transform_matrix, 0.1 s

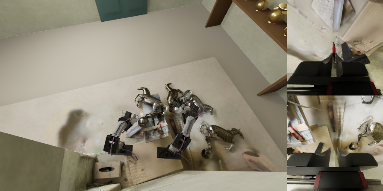R 257 -361 390, 23 2 -97, 16 -99 2, 24. L 179 203 289, 7 -6 -100, -68 -74 0, 10. Camera -163 3 1672, 47 3 -88, 7 -100 0
right matrix: 0.960 0.163 0.228 0.257 0.164 -0.986 0.016 -0.361 0.227 0.022 -0.974 0.390; gripper: 0.024
left matrix: 0.733 -0.677 0.071 0.179 -0.674 -0.736 -0.065 0.203 0.096 0.000 -0.995 0.289; gripper: 0.010

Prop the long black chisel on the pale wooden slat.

right matrix: 0.960 0.172 0.222 0.258 0.165 -0.985 0.051 -0.360 0.228 -0.012 -0.974 0.384; gripper: 0.025
left matrix: 0.792 -0.600 0.115 0.160 -0.600 -0.799 -0.035 0.179 0.113 -0.041 -0.993 0.308; gripper: 0.000
